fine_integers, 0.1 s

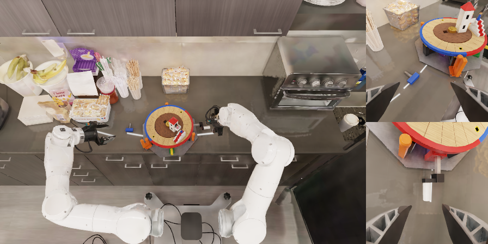R 537 -126 120, 31 25 -92, 93 12 34, 43. L 468 423 173, 49 -62 -61, -79 -62 -1, 77. Camera -111 26 1234, 51 1 -86, 1 -100 -1
53675,-12641,11968,19368,22972,6082,4313,46825,42261,17336,22708,-11058,11136,7692

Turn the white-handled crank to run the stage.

done
